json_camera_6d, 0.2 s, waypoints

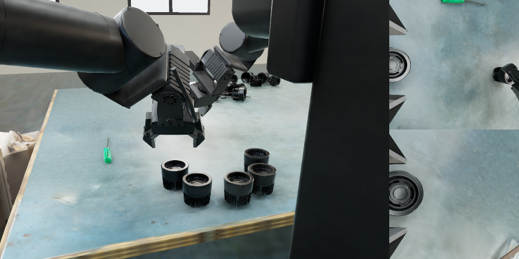R -15 -42 1042, -36 63 69, 77 -22 60, 82. L -43 26 702, -2 53 85, 100 0 3, 79. Camera 371, 1 -94 -34
{"right": {"position": [-0.015, -0.042, 1.042], "rotation": [-0.528, -0.746, 0.406, 0.769, -0.217, 0.601], "gripper": 0.082}, "left": {"position": [-0.043, 0.026, 0.702], "rotation": [-0.017, -0.850, 0.526, 1.000, -0.001, 0.030], "gripper": 0.079}}

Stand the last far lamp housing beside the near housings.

{"right": {"position": [-0.020, -0.037, 1.045], "rotation": [-0.530, -0.746, 0.404, 0.766, -0.218, 0.604], "gripper": 0.082}, "left": {"position": [-0.043, 0.026, 0.702], "rotation": [-0.017, -0.851, 0.526, 1.000, -0.001, 0.030], "gripper": 0.080}}
